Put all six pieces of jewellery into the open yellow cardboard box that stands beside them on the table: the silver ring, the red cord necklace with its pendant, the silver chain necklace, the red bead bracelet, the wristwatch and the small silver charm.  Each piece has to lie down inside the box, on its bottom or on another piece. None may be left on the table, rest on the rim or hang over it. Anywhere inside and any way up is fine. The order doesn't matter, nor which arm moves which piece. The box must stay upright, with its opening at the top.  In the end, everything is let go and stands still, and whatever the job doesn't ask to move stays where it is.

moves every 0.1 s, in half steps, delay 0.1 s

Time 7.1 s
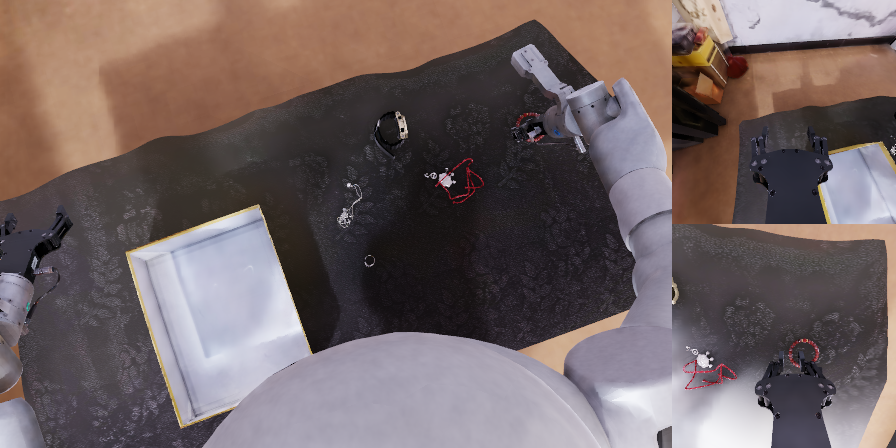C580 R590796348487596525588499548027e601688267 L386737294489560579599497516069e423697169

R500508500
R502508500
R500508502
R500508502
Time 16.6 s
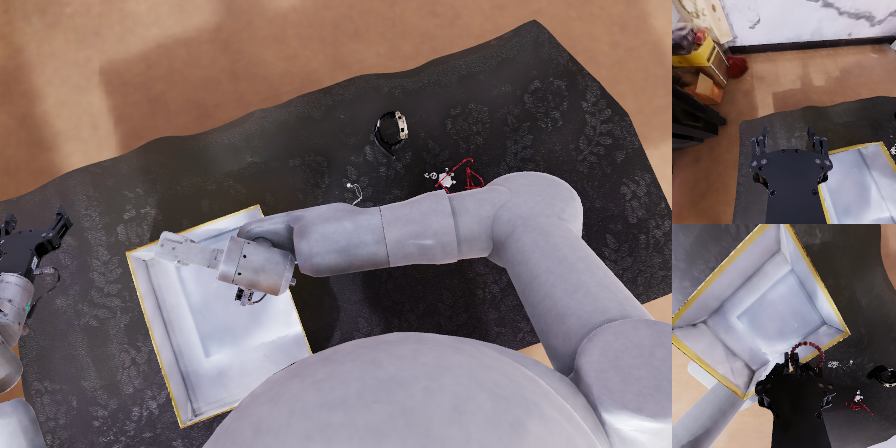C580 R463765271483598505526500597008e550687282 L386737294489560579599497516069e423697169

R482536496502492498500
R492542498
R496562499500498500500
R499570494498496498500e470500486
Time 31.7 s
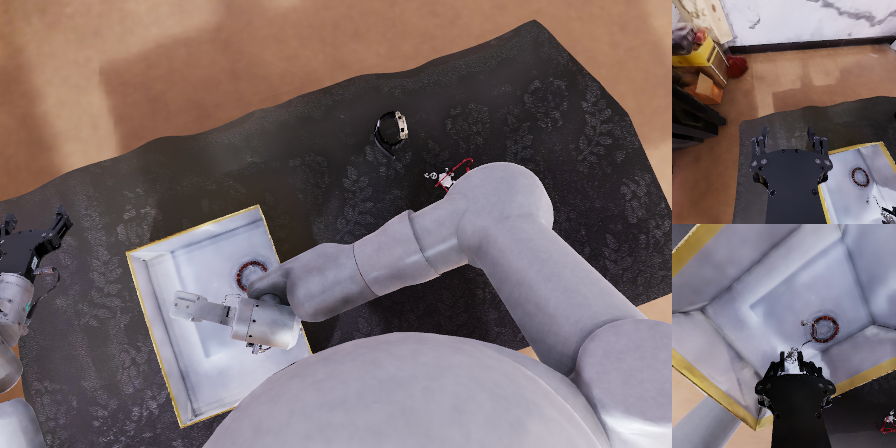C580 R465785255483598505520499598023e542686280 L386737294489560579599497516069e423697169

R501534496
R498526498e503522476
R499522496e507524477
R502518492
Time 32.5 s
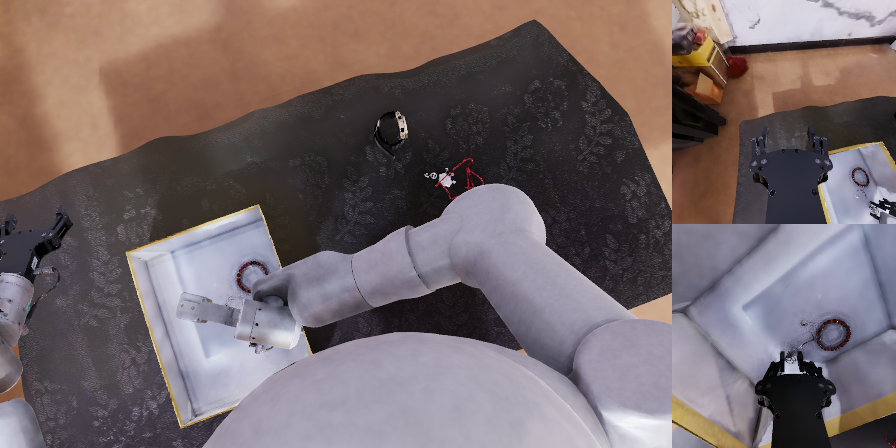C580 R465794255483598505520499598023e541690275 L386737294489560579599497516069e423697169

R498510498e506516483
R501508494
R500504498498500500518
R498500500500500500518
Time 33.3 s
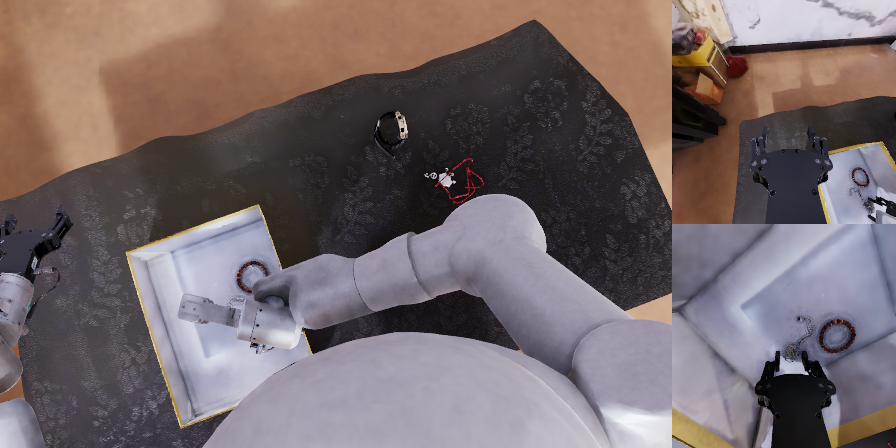C580 R465796255483599504520499598039e542692273 L386737294489560579599497516069e423697169

R496498499
R496498499
R496498499
R496498499
R496498499
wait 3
R498464500
R500430500
R501404504500500500492
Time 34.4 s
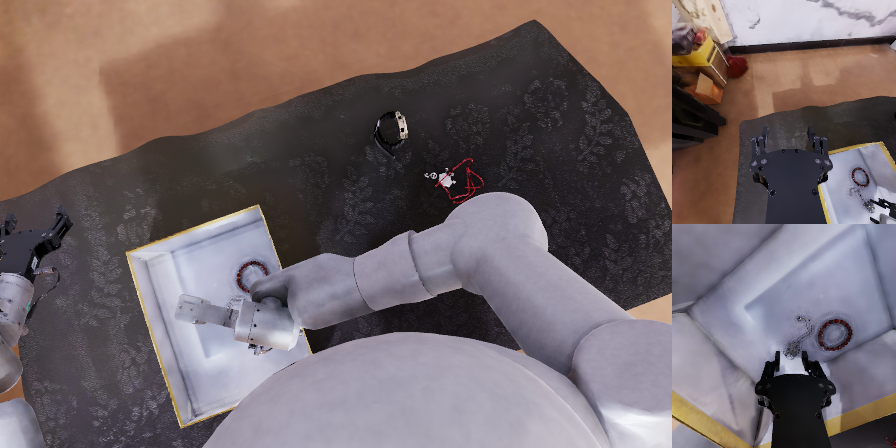C580 R465791254484599504520499598039e543691274 L386737294489560579599497516069e423697169

R507392507500500500492
R521392517500504500494e545490528
R538398526498508498500e548482534
R553438533499510496500
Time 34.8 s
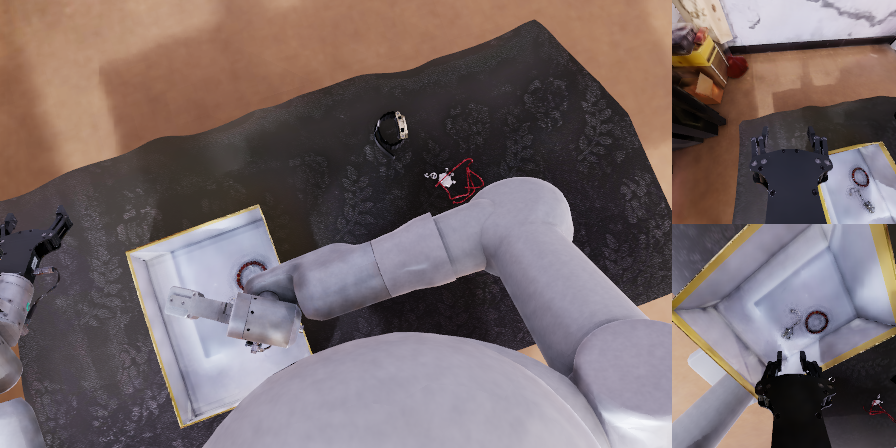C580 R468770256485599504522500598032e550688280 L386737294489560579599497516069e423697169

R557470540501508496500
R566486538499508496500e551460543
R540492526e524456542
R542506533503502496500
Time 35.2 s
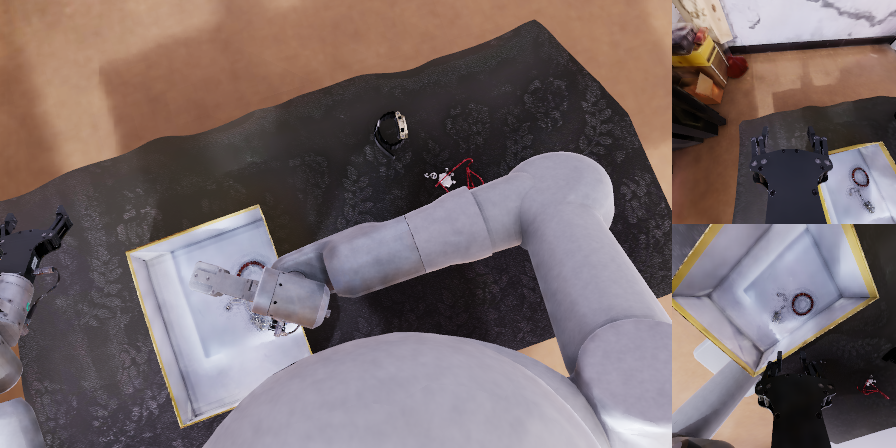C580 R479763262488599503528501596032e560683287 L386737294489560579599497516069e423697169

R555516531499504496500
R568524538499508494500
R544516523499506496500e527478516
R543518521499504496500e525476515
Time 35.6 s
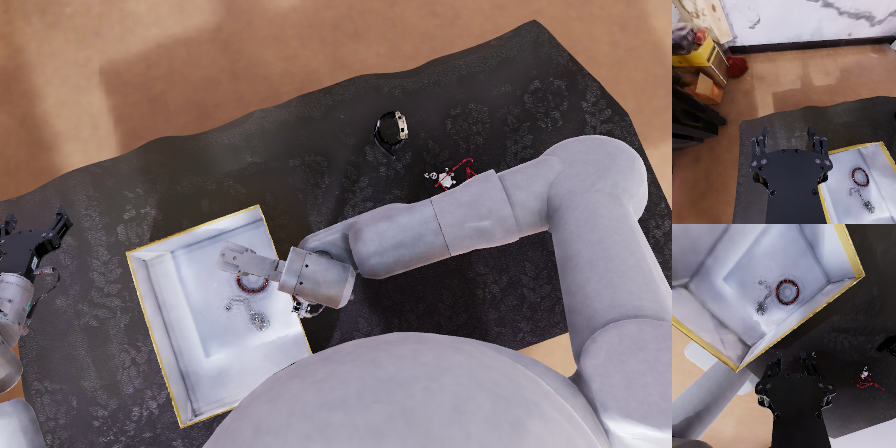C580 R488766268490599503531500595032e567679290 L386737294489560579599497516069e423697169

R553524531501504496500
R566532536499508494500
R545520521499506496500
R543526521499504496500
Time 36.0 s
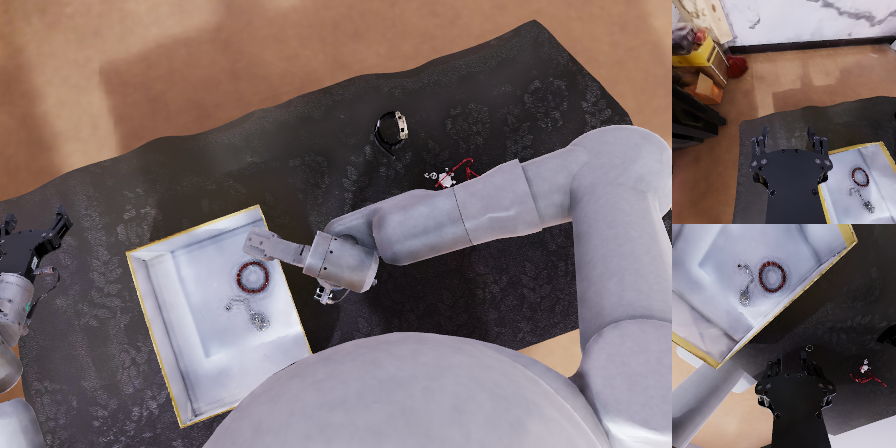C580 R497770274493600503534500594032e573676291 L386737294489560579599497516069e423697169

R551536522497506495500
R563542531497508493500
R543528519499506496500
R538534516499506496500
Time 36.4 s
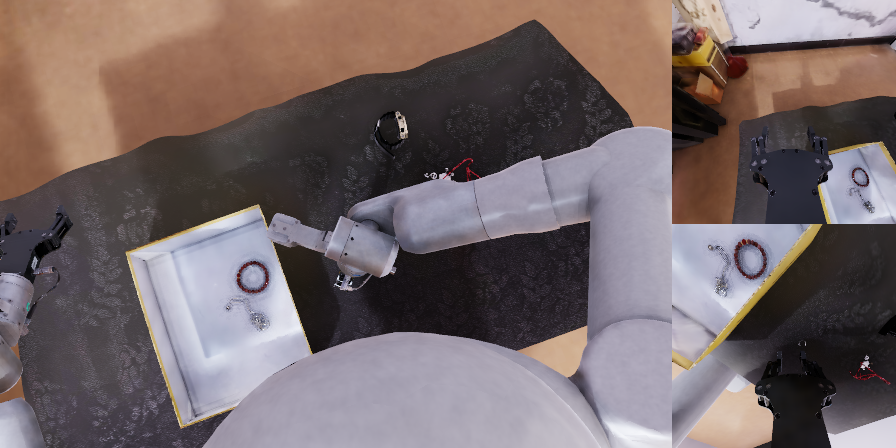C580 R507777279495600502538500592032e579676291 L386737294489560579599497516069e423697169

R540548516499506496500
R549556522499508494500
R536538513499506496500
R523534507
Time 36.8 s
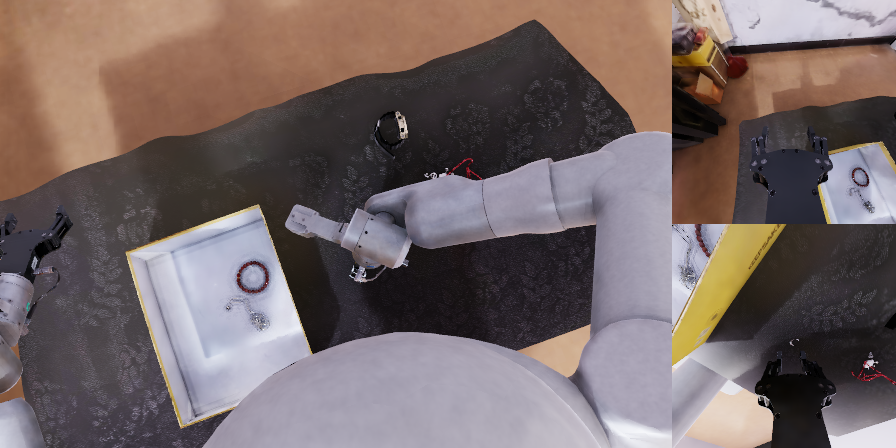C580 R513785282497600502541500591032e580677290 L386737294489560579599497516069e423697169

R514538503498502498500
R511538498
R507530497498502498500
R507524497
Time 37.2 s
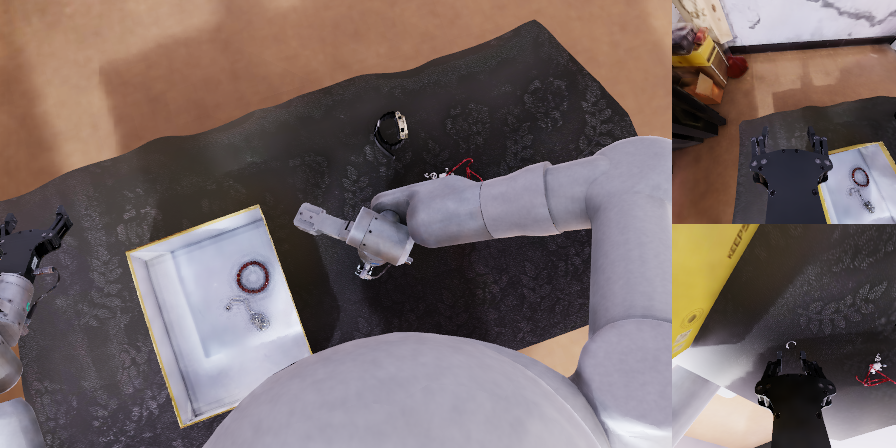C580 R515792284499600501543500590032e579678289 L386737294489560579599497516069e423697169

R504518499
R504516499500502498500
R505514497
R505512497
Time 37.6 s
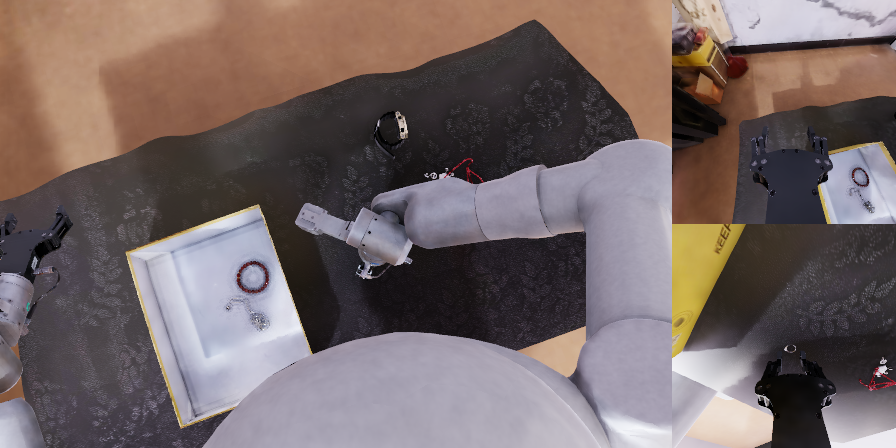C580 R516795284499600501544499590032e578680288 L386737294489560579599497516069e423697169

R505512497
R505512497
R503510496
R503506496
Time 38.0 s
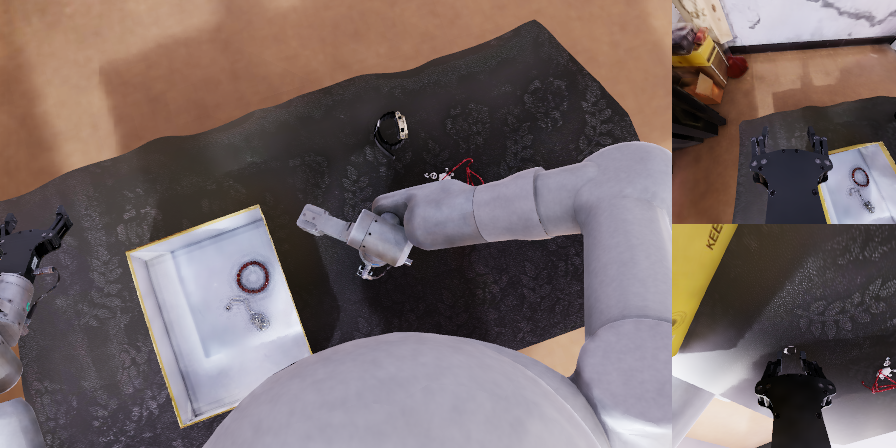C580 R516797284499600501544499590032e577680288 L386737294489560579599497516069e423697169

R503502496
R503502496
R503502496
R503502496
R503502496
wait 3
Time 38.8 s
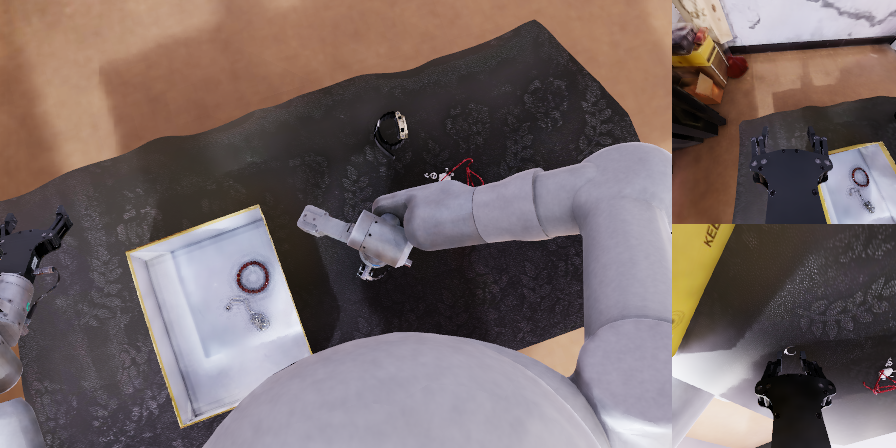C580 R516797284500600501544499590032e577681287 L386737294489560579599497516069e423697169

hold
R500504500498502500500
R498508502
R496510501
R496508499498500498500
R498510500
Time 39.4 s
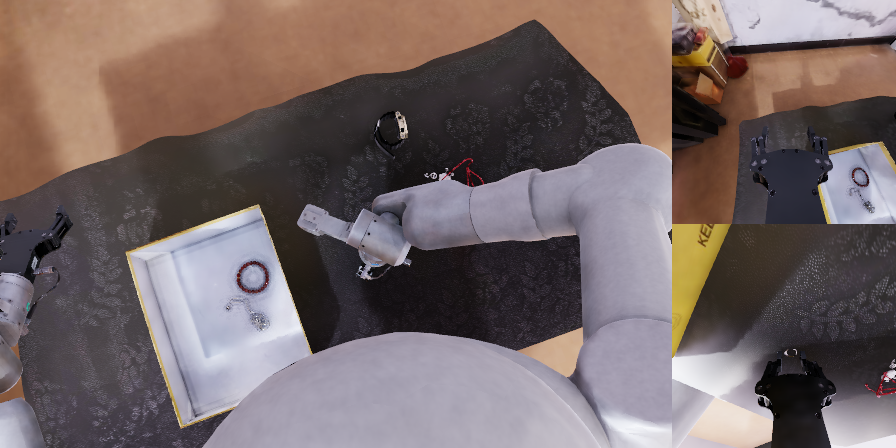C580 R516799284500600500545500589032e576681287 L386737294489560579599497516069e423697169

R498510500
R500508498
R498506500
R498504500
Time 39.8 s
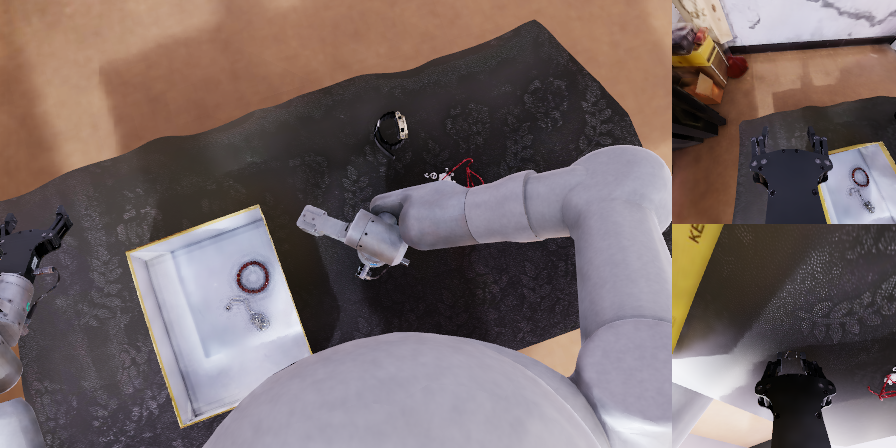C580 R516801284501600499545500589032e575682287 L386737294489560579599497516069e423697169

R498504500
R500506500
R500500500
hold
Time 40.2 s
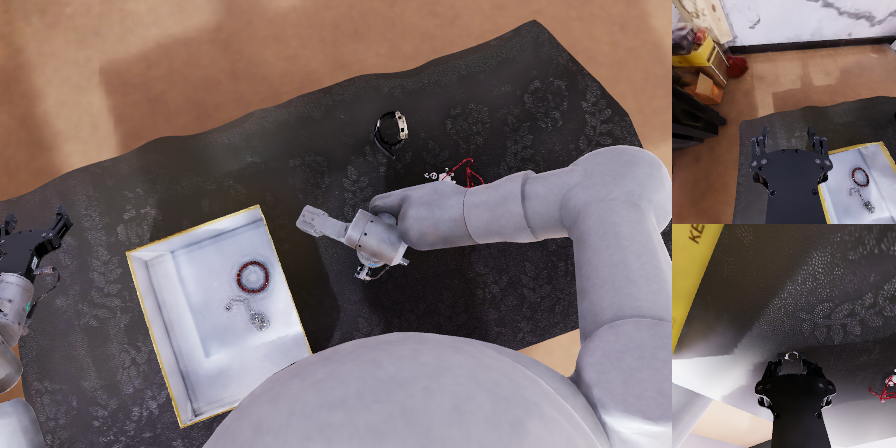C580 R516801284501600499545500589031e574682287 L386737294489560579599497516069e423697169

hold
hold
R500502500
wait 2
R500504500
R500504500500500500495
R500506500500500500495
R502504500500500500495
R504500503500500500495
R504498503500500500495
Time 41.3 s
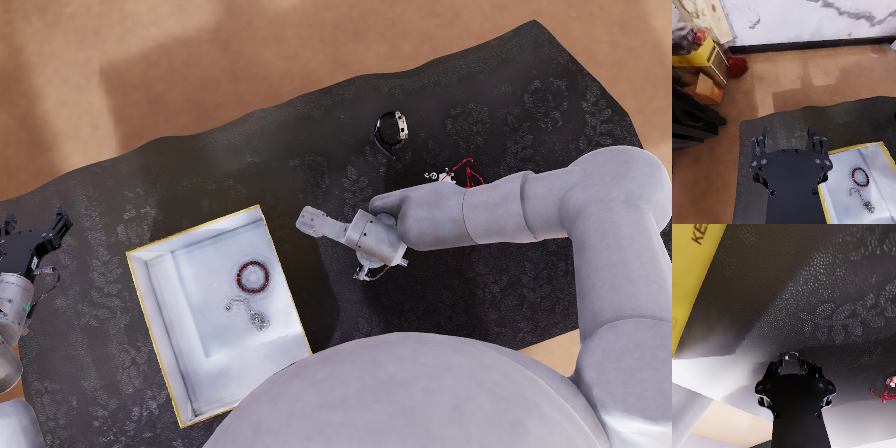C580 R516801283500600499545501589025e574682287 L386737294489560579599497516069e423697169

R504498503500500500495
R502498502500500500495
R502500502500500500495
R500500502500500500495
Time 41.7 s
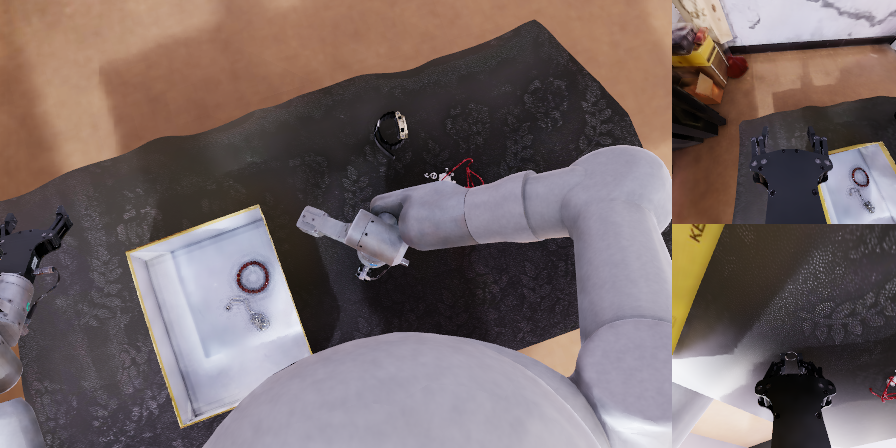C580 R516801283500600499545501589019e574682287 L386737294489560579599497516069e423697169

R500500502500500500495
R500500502500500500495
R500498502500500500495
R500498502500500500508
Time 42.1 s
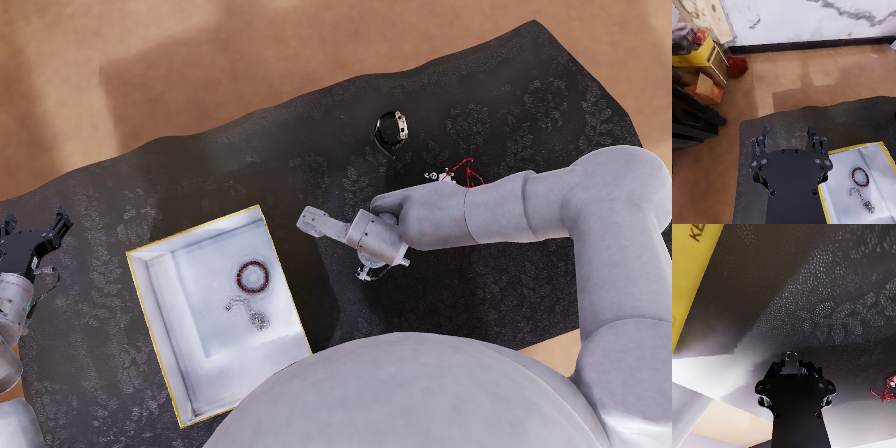C580 R516801283500600499545501589019e574682287 L386737294489560579599497516069e423697169

hold
hold
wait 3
R500478500
R498454500502498502500
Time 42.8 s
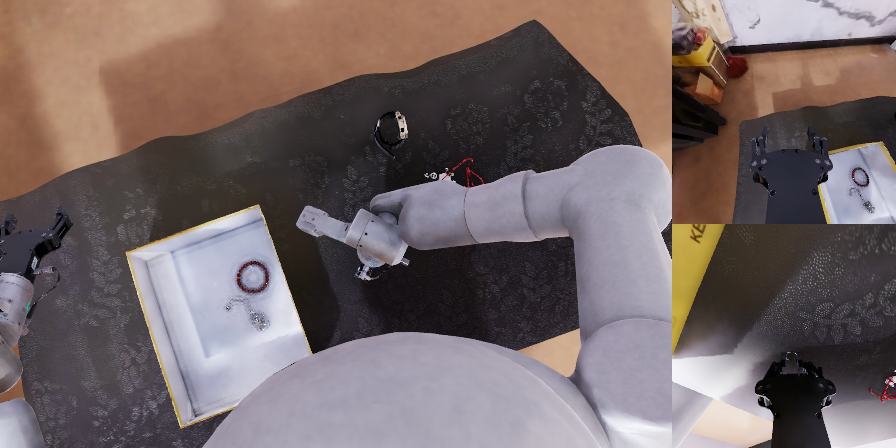C580 R516800283501600499545501589019e575682287 L386737294489560579599497516069e423697169

R477430503504496509500
R461416502505494513500
R434416501507492516500
R416422499507490516500
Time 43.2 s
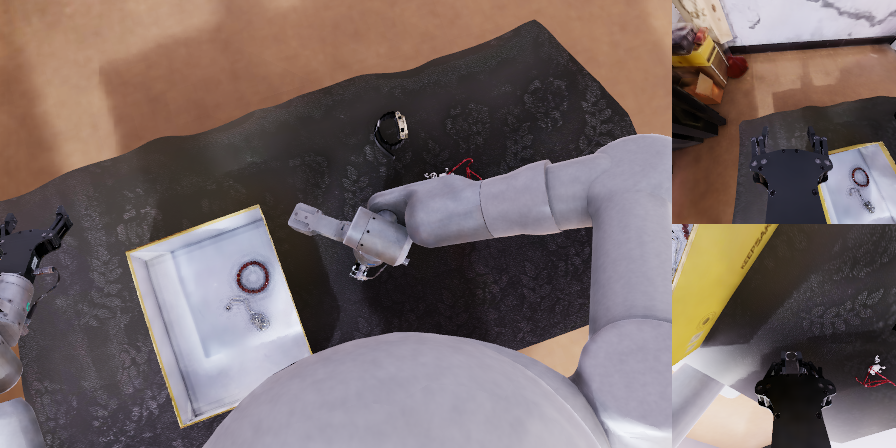C580 R511786283494600502542501591019e579677290 L386737294489560579599497516069e423697169

R415440495505490513500
R423454497504492513500e475506501
R431462496504494511500e476508499
R454476495503496507500
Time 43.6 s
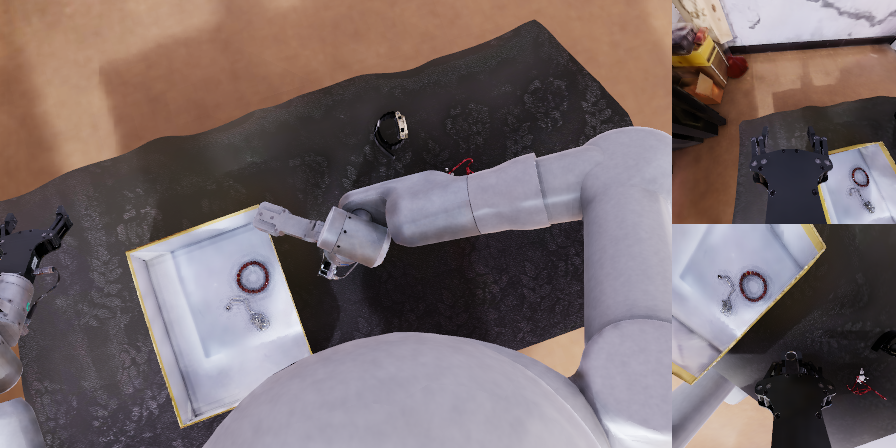C580 R494774283485599505536501593019e575676291 L386737294489560579599497516069e423697169

R451478492500494508500
R439474498502494509500
R427470498504494511500
R449480498503496507500
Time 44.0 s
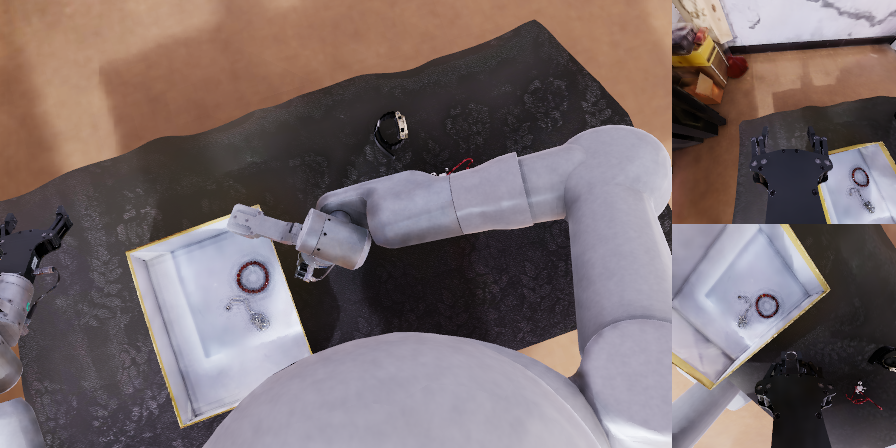C580 R483769282479598506532502595019e570676292 L386737294489560579599497516069e423697169

R449482498503496507500
R437478498504494509500
R425474495504494511500
R447482498502496509500
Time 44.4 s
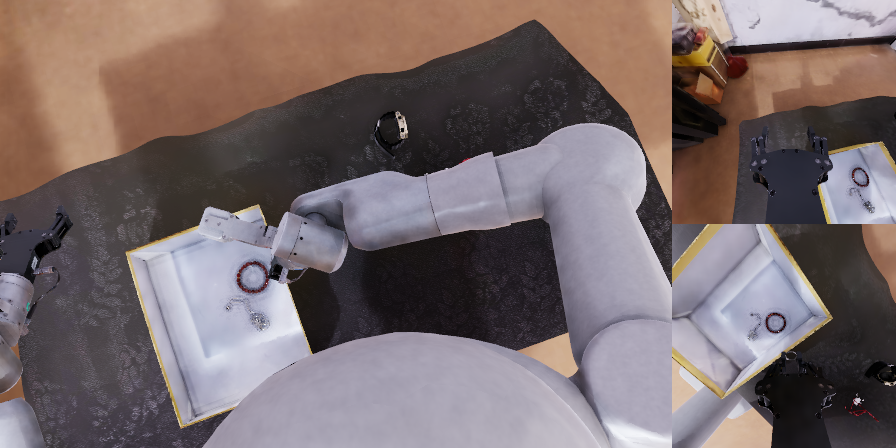C580 R472765281473596507529501596019e563677292 L386737294489560579599497516069e423697169

R445490497502496509500
R435496499504496509500
R422494494504494511500
R448496496503496507500
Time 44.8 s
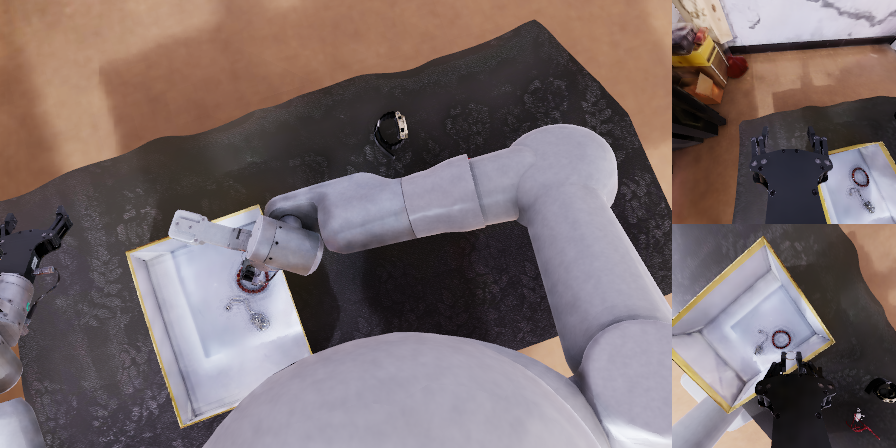C580 R459764281467594508526501597019e555677291 L386737294489560579599497516069e423697169

R458518496503496507500
R452540496504494509500
R447550491502492509500
R465532493501496504500
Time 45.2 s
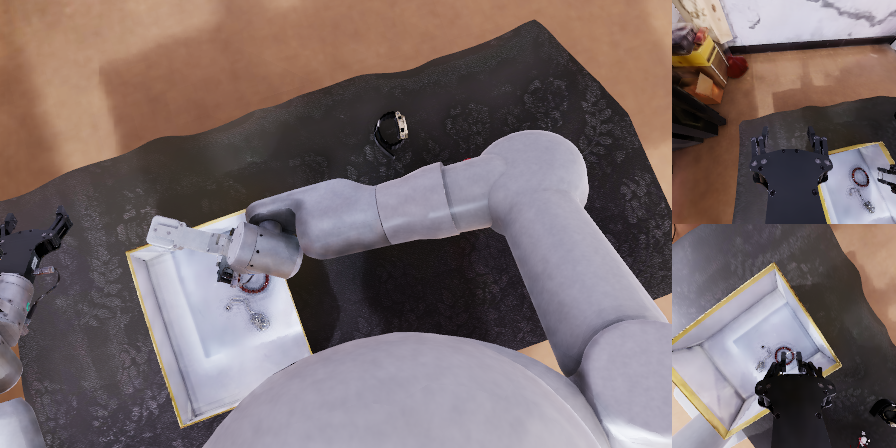C580 R451768281462592509522500597019e549678289 L386737294489560579599497516069e423697169

R482542496502498502500e480524476
R486560497e482530468
R490570490
R489548492500500502500
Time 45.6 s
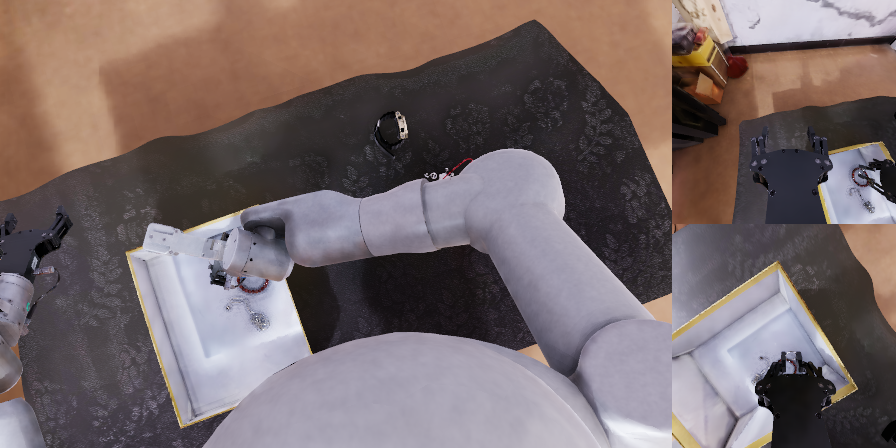C580 R446780281459591509521500598019e543683284 L386737294489560579599497516069e423697169

R495542495
R498542498
R499538494
R499528494
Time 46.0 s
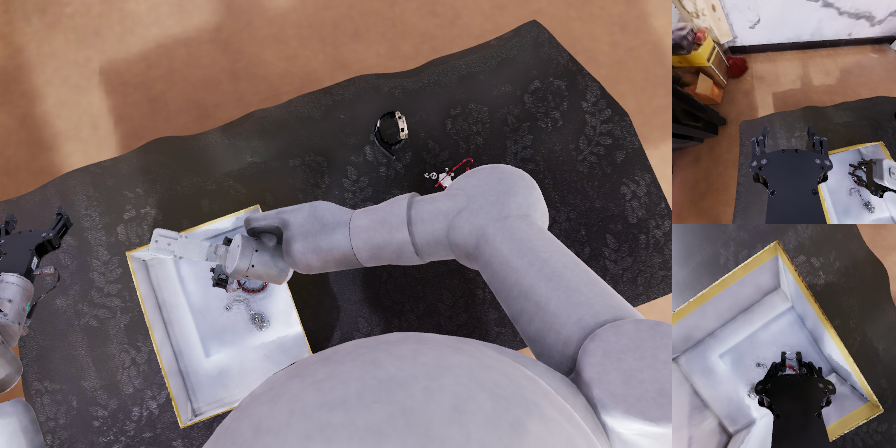C580 R446787281459591509521500598019e540685280 L386737294489560579599497516069e423697169

R499524496e496518479
R498520498e496518479
R498516491
R497512495
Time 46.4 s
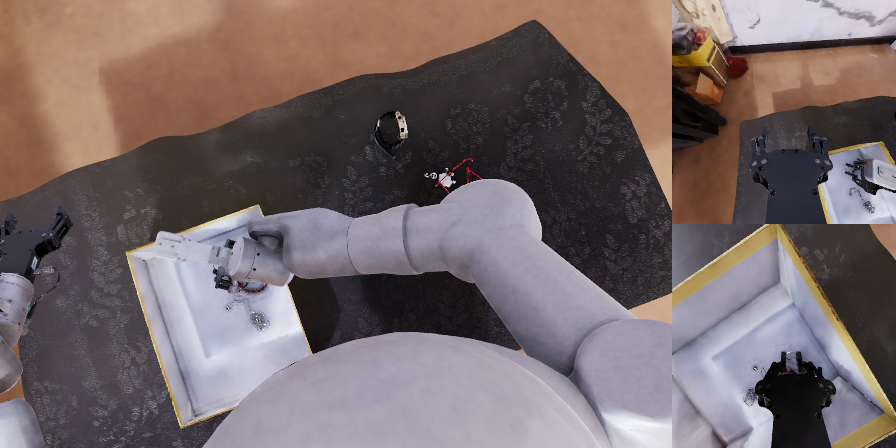C580 R446792280459591509521499598019e539688276 L386737294489560579599497516069e423697169

R496510497
R499512496
R497512495
R497510495
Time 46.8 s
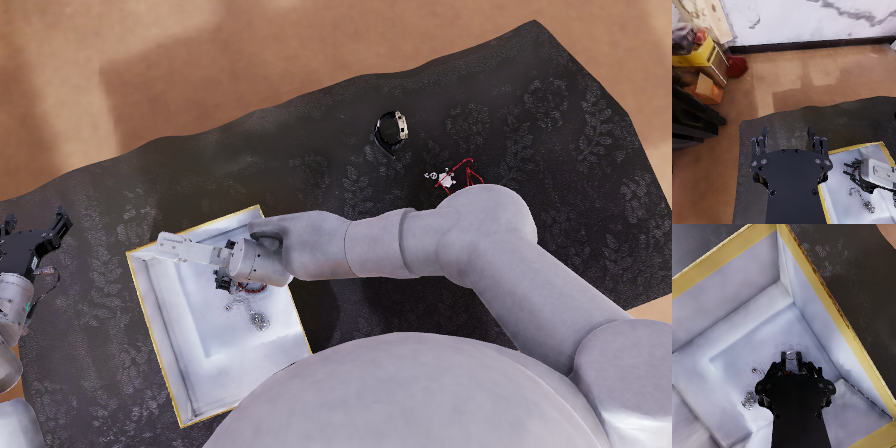C580 R446794280459591509521500598019e538688275 L386737294489560579599497516069e423697169

R498504498500498500517
R499502496500498500517
R498500498500500500512e504508493
Re504508493
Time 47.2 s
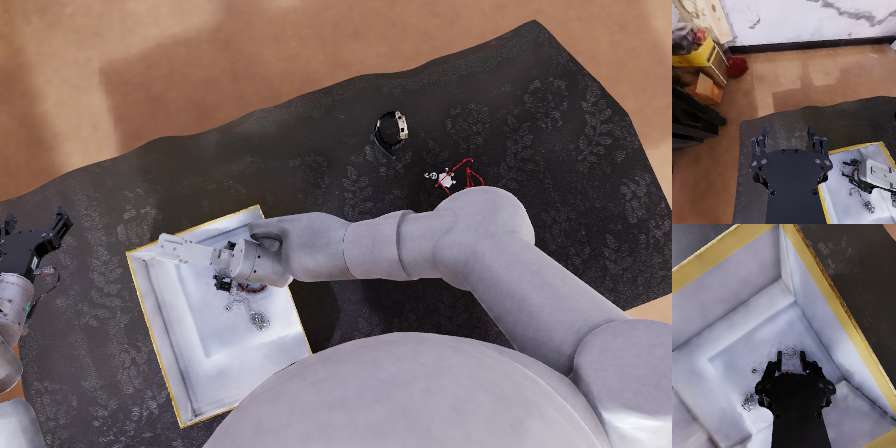C580 R446794280459591509520499598034e538689274 L386737294489560579599497516069e423697169

R499502496
hold
hold
hold
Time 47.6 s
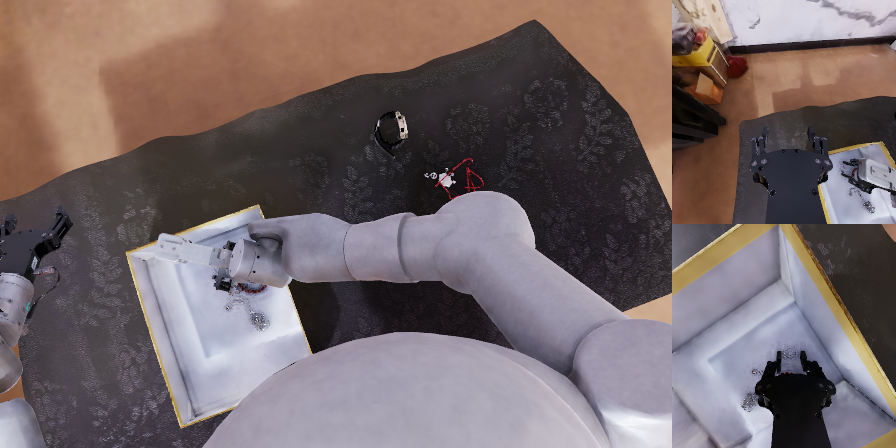C580 R446795280459591509520500598034e539689275 L386737294489560579599497516069e423697169

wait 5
R500464500
R500428500
R508398512502500502491
R517386516502498500491
R545398528501492496493
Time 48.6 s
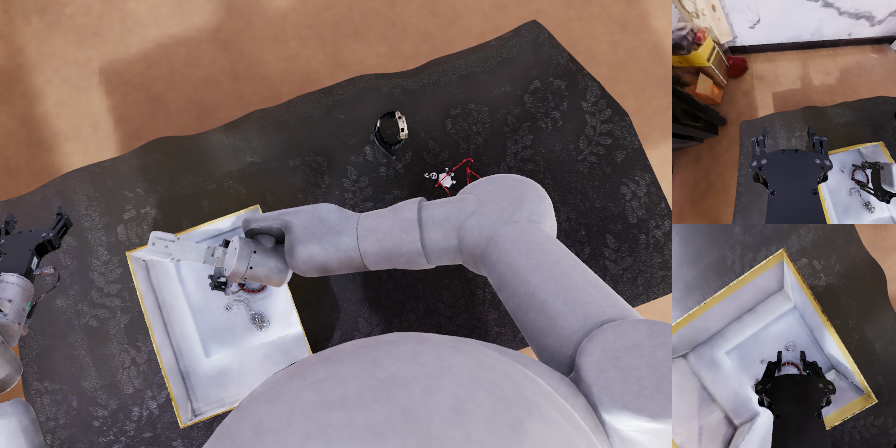C580 R448777280460591508520500598028e547686281 L386737294489560579599497516069e423697169

R566414538502486492500e574466548
R577448544504488493500e570468539
R568472536503490495500
R571486535502490492500
